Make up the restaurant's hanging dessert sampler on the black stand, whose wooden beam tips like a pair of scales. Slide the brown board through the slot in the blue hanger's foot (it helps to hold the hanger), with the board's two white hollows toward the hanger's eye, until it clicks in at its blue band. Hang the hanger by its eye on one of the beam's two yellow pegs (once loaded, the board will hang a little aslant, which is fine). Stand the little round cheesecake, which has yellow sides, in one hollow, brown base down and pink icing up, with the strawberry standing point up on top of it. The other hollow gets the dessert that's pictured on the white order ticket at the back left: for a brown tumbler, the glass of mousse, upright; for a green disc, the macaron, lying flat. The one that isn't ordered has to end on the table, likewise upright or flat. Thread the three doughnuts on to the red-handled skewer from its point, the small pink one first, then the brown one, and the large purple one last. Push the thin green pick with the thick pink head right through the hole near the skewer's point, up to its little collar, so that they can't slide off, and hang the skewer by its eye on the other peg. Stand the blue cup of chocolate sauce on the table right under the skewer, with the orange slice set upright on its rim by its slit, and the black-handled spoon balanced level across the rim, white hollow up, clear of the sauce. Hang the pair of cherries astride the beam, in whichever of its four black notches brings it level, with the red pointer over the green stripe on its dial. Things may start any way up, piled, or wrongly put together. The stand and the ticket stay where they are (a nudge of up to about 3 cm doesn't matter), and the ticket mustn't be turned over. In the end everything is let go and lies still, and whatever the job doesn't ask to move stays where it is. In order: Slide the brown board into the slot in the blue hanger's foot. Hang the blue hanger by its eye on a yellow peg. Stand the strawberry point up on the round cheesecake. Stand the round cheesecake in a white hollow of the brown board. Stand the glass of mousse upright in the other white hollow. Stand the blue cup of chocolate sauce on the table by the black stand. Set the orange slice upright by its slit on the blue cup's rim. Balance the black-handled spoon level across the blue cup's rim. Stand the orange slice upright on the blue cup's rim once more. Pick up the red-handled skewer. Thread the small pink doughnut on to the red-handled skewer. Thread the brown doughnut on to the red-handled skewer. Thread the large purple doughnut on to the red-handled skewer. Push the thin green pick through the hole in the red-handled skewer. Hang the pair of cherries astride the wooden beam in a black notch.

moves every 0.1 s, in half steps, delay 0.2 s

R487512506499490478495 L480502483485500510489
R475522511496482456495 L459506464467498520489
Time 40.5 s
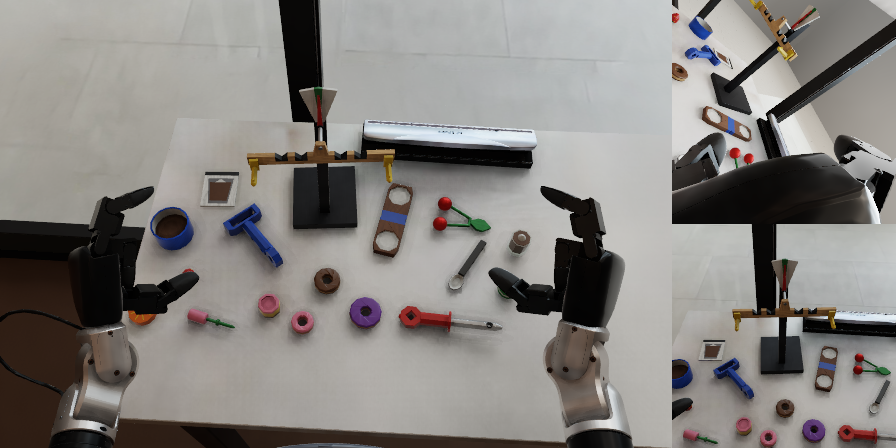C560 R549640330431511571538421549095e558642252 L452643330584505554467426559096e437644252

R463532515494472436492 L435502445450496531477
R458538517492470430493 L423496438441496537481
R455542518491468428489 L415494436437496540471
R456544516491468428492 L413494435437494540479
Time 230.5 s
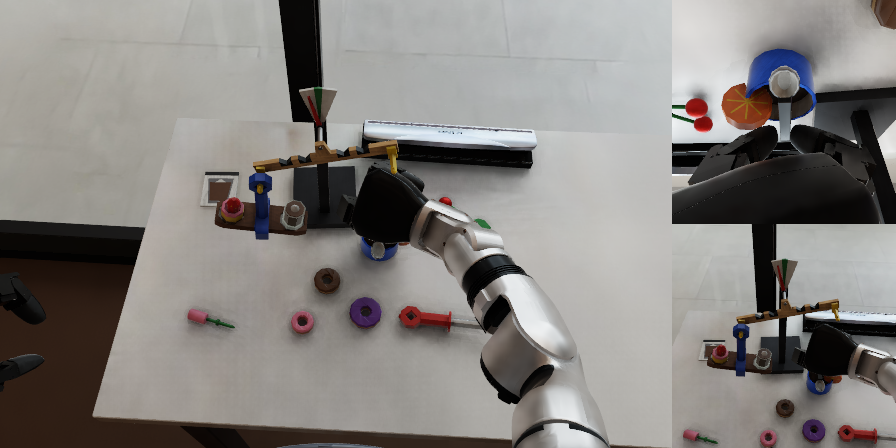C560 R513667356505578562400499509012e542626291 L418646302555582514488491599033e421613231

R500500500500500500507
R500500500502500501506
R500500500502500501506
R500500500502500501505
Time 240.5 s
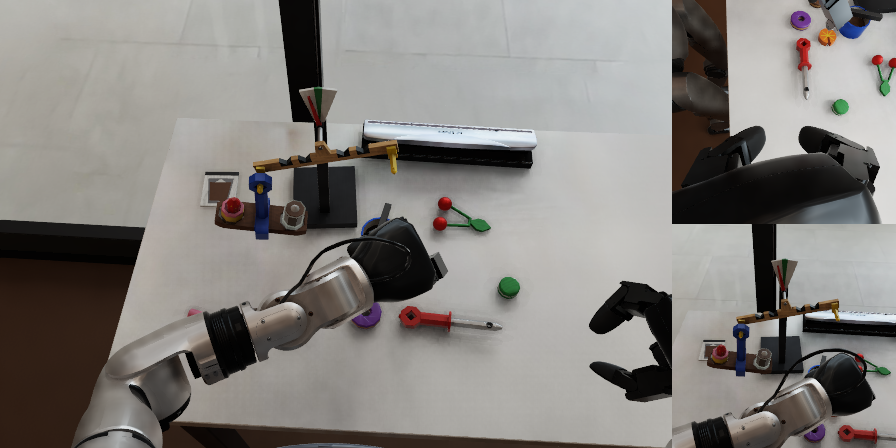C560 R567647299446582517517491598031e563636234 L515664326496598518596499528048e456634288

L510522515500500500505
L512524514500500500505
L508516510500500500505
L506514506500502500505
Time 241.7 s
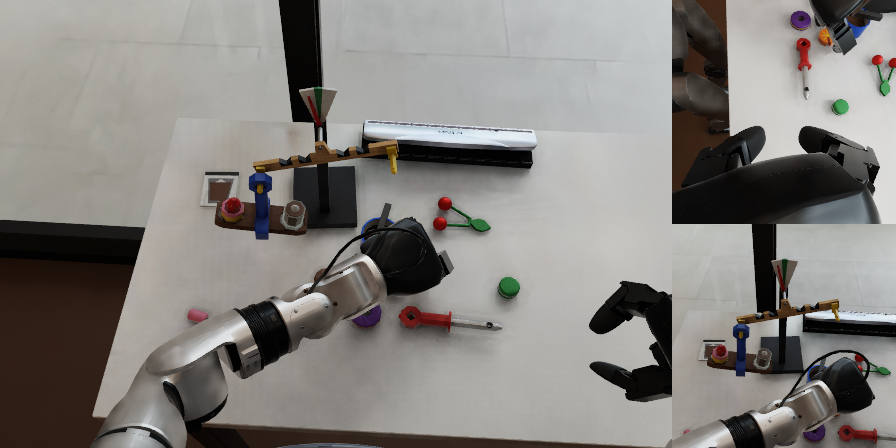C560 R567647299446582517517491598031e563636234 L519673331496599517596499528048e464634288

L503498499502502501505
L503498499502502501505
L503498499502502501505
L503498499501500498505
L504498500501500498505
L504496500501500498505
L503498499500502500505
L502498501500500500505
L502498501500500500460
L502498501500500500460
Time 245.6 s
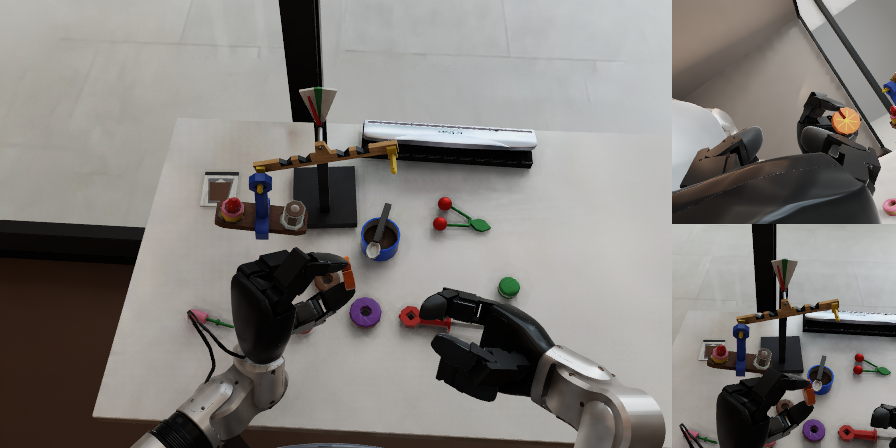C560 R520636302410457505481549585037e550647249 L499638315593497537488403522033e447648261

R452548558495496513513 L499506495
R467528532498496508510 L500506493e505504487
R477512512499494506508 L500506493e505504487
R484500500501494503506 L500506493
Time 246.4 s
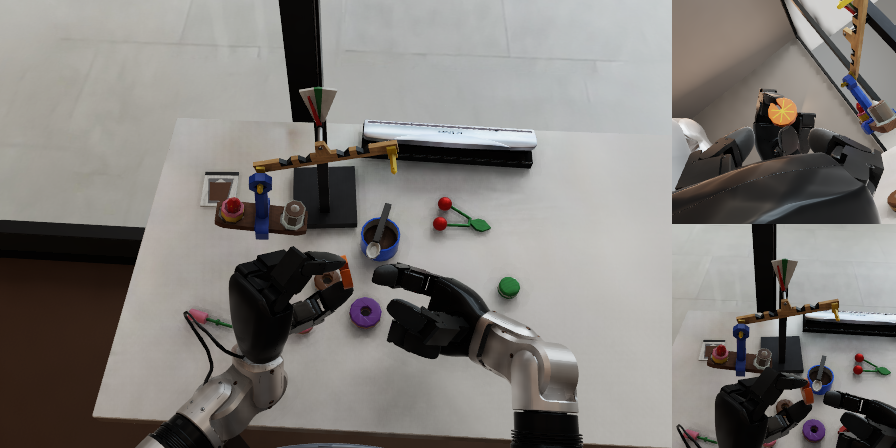C560 R512647315414449507477551583049e546648257 L499638316593496538487403522033e448648260

R488494497501496503505 L502506492
R488492497502496504505 L502506492
R488492497502494504505 L502506492
R488492497502494504500 L502506492
R488492497502494504500 L502506492
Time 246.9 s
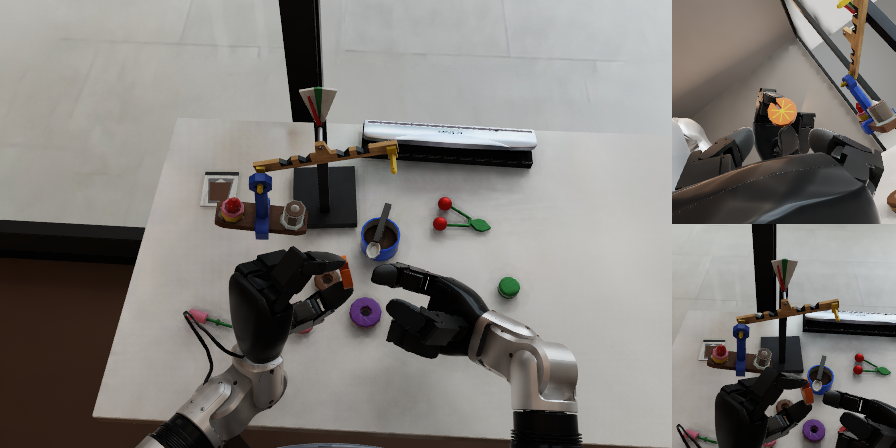C560 R511647315414449507477551583050e546648257 L499638316593496538487403522033e448648260

R489494498 L502504492
R489494498 L503502495
R488494497
R487492499
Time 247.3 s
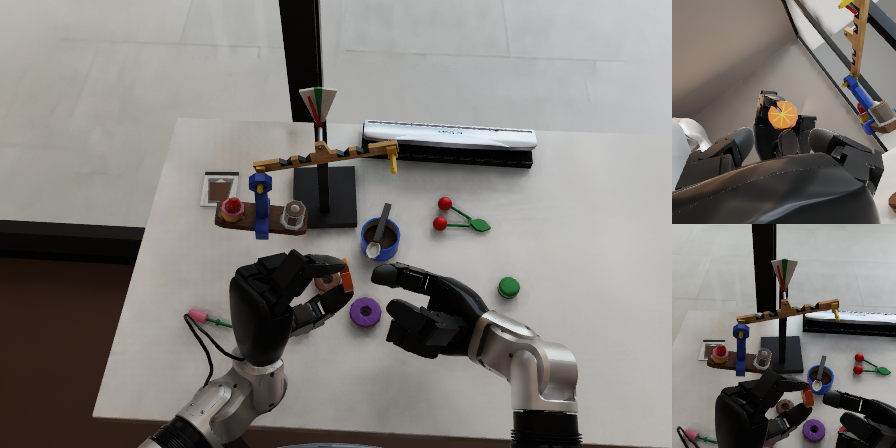C560 R512647315414449507476551583050e546648257 L499639315593497537487404523033e448648259

R487492499
R487494499
R488494497
R488494497
R488492497
R488492497
R488494497
R488494497
R488494497
R488494497
R487494499
R489494498
R493494500
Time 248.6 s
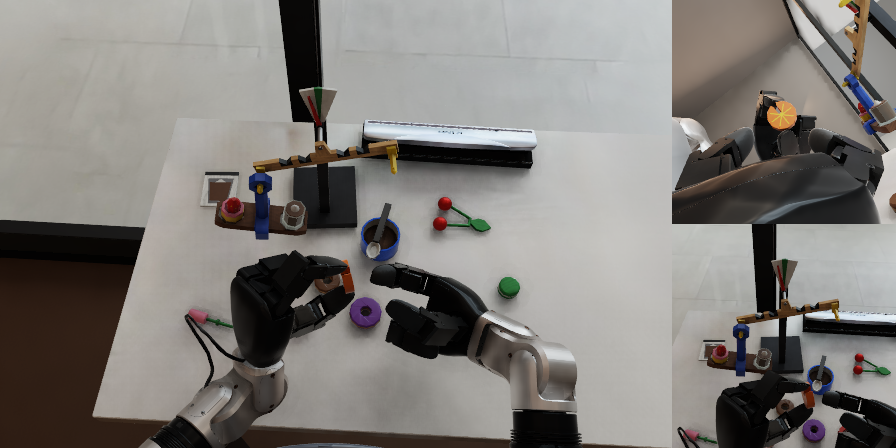C560 R511647315414449506475551582050e546647257 L499639315593497537487404523033e448648259

R496496500
R496496500
R496496500
R496496500
R496496500
R496496500
R497498501
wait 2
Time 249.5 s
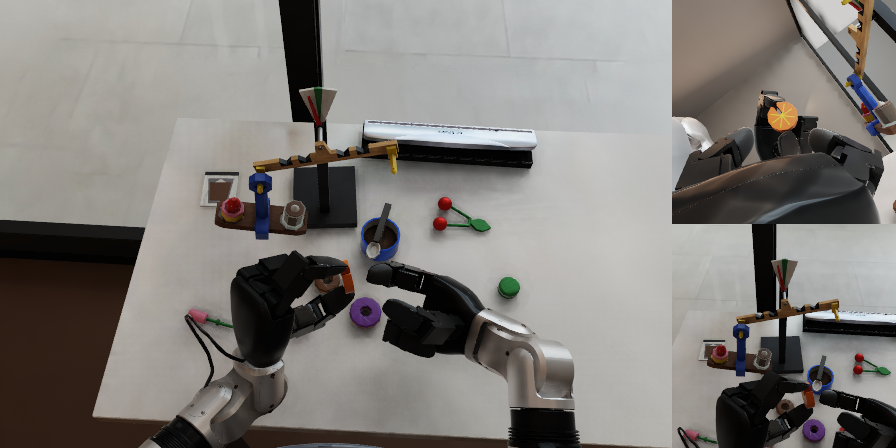C560 R510646315415448505474550583050e546648258 L499639315593497537487404523033e448648259

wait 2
R488492500
R477484500
R468478500
R468478500
R469478501
R469480501
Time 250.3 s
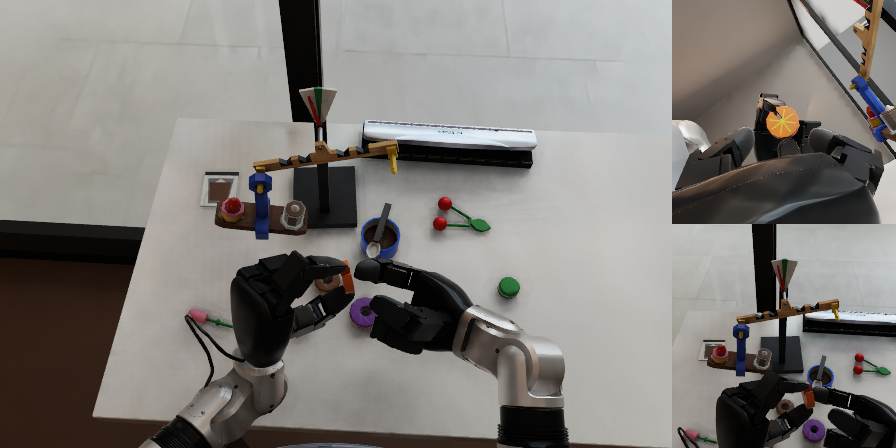C560 R506644315415447505474550583050e543648258 L499639315593497537487404523033e448648259

R481486501
R491494499
hold
hold
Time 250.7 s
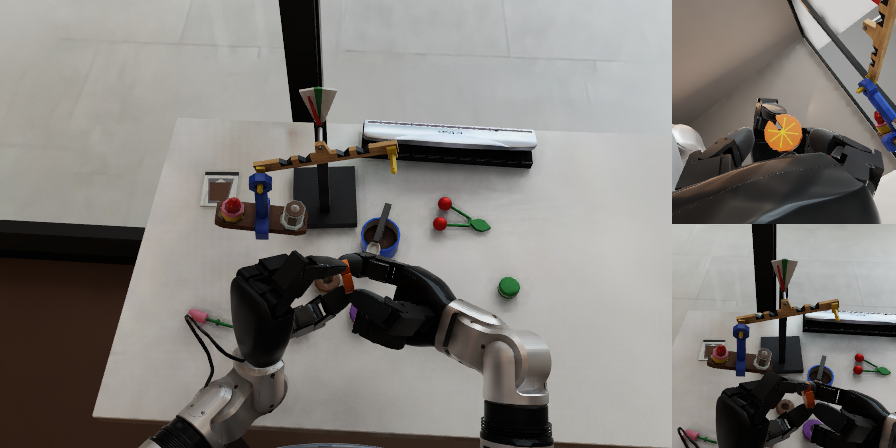C560 R502641315415448505474550583050e540648260 L499639315593497537487404523033e448648259

R500500500500500500460
R500500500502500501460
R500500500502500501460
R500500500500500500473
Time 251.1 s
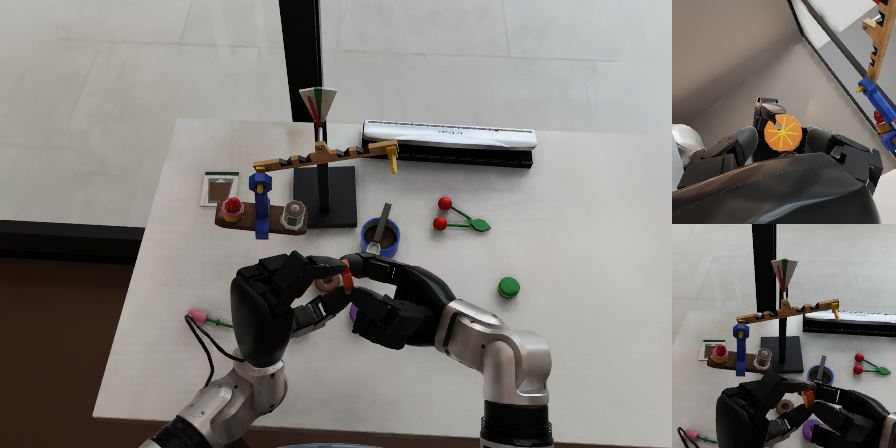C560 R502641315415448505474550583038e540648260 L499639315593497537487404523033e448648259

R500500500500500500473
R500500500500500500473
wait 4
L500500500498500499527
L500500500500500500527
L500500500500500500523
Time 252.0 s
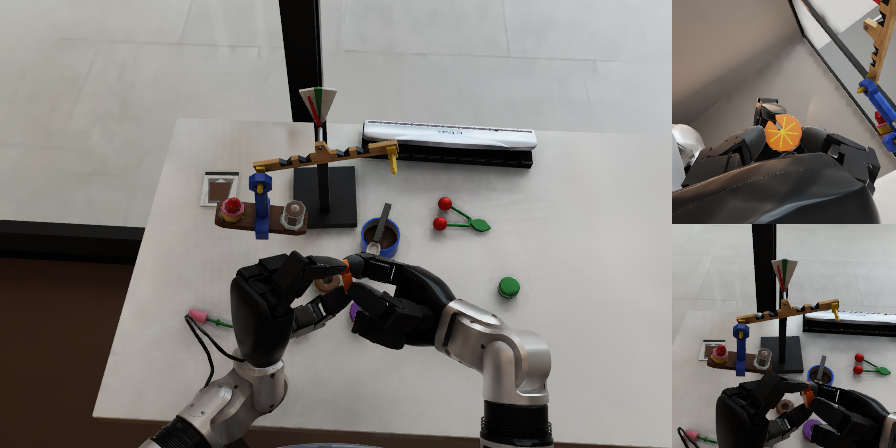C560 R501641315415447504473550583032e540648260 L499639315593496537487404523033e448648259

L499500502500498500515
L499500502500500500510
L499500502500500500508
L500500500500500500507
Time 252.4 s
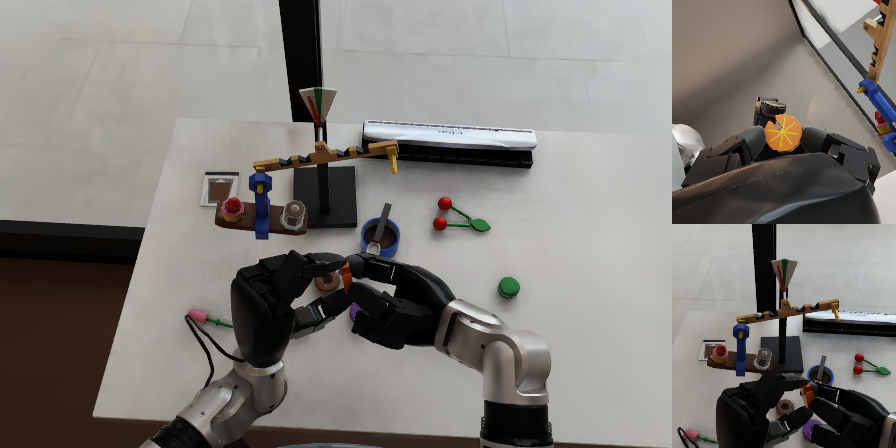C560 R501641315415447504473550583032e540648260 L499639315593497537487404523046e448648259

L500498500500500500506
L500498500500500500506
L499498502501498498505
L499500502501498498505
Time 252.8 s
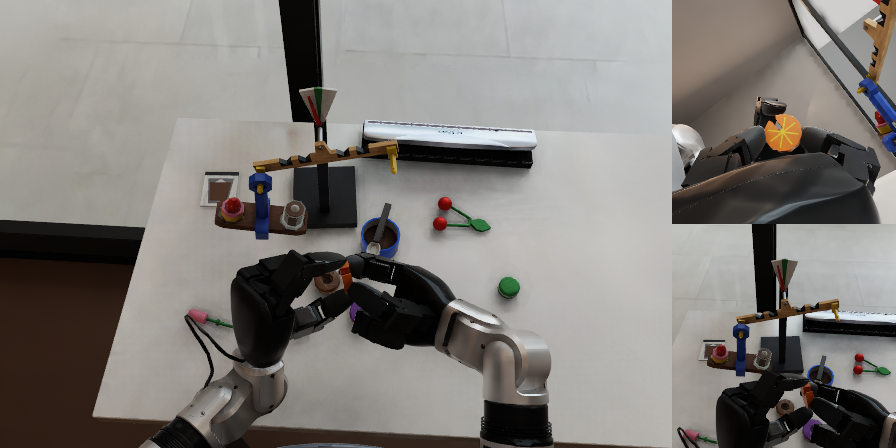C560 R501641315415447504473550583032e540648260 L499639315593497537488404523048e448648259

L499500502500498500505
L499502502500500500505
L499500502500500500505
L500500500498500499505
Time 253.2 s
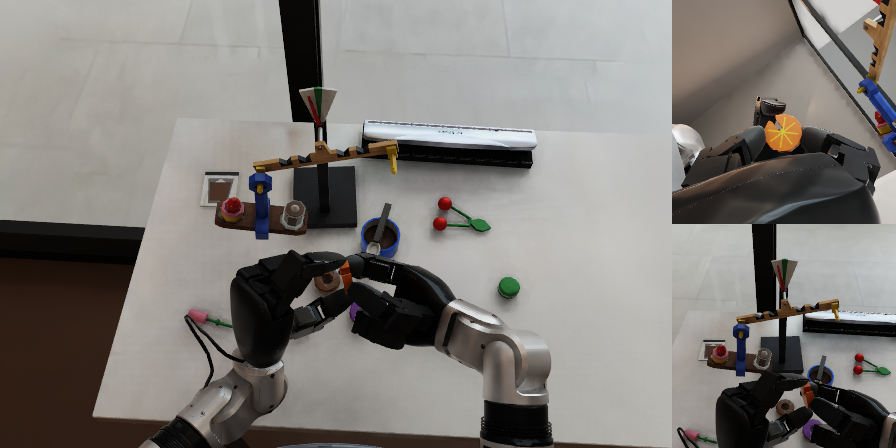C560 R501641315415447504473550583032e540648260 L499639315593497537487404523049e448648259

L500500500498500499505
L479500492500498500505
L455500485500498500505
L437498481497498501500
L431494480494496499500
R505506508518500481490 L414496484474490505500
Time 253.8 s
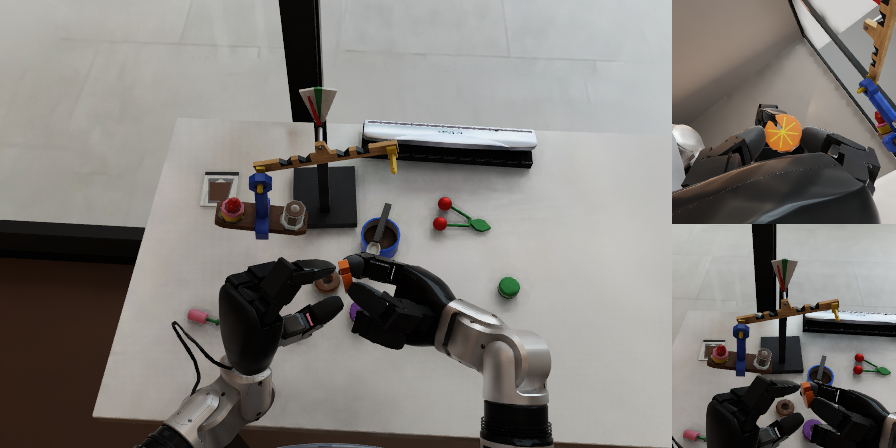C560 R501641315415447504473550583032e540648260 L495641313593500537490404524049e444647256

R511512513536502463490 L399498487457484514500
R514518520550502446490 L385496490446480517496
R511518520555502442490 L381492493443478518500e438420429
R513518521559502439490 L378494495442476519494e445410440
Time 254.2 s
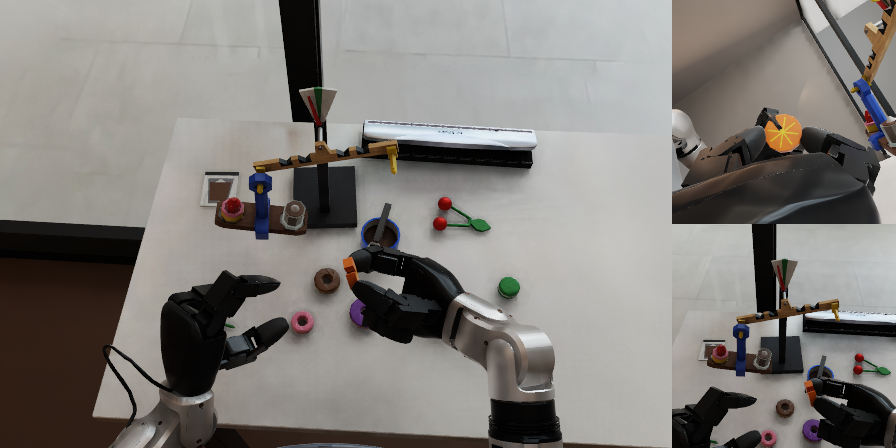C560 R503642317409459500481543588032e543648260 L479643308590515541496410542049e433640246

R515518523560502438490 L376492497444474520495
R515518525560502438490 L375492499445476523493
R517516526560504438490 L375494499443476522494
R517516526560504438490 L373494499445476523492
